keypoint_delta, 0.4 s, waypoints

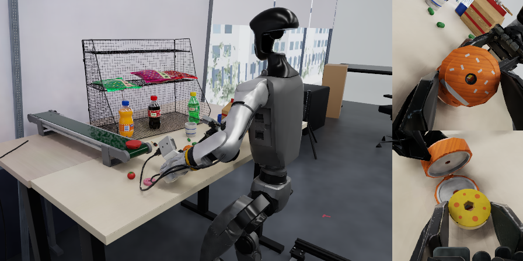R 15 409 999, -74 51 -44, -51 1 86, 37. L -22 399 947, 29 6 96, 74 -65 -18, 52. Camera 443, 0 32 95, 100 -1 0

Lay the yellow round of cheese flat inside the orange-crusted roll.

R497500494479497532517496468 L500500500470525508530472493
